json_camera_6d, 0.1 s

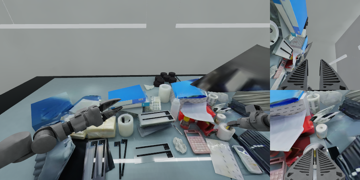R 646 236 742, 3 36 93, 98 19 -10, 6. L -88 77 599, 77 -33 54, -14 -92 -37, 41. Base. Camera 699, 0 -87 -50
{"right": {"position": [0.646, 0.236, 0.742], "rotation": [0.212, -0.914, 0.346, 0.977, 0.189, -0.101], "gripper": 0.006}, "left": {"position": [-0.088, 0.077, 0.599], "rotation": [-0.617, -0.211, 0.758, -0.138, -0.919, -0.368], "gripper": 0.041}, "base": [0.000, 0.000, 0.000]}

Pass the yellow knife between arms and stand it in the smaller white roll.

{"right": {"position": [0.645, 0.242, 0.745], "rotation": [0.212, -0.914, 0.346, 0.977, 0.189, -0.101], "gripper": 0.000}, "left": {"position": [-0.088, 0.077, 0.599], "rotation": [-0.616, -0.210, 0.759, -0.140, -0.919, -0.367], "gripper": 0.042}, "base": [0.000, 0.000, 0.000]}
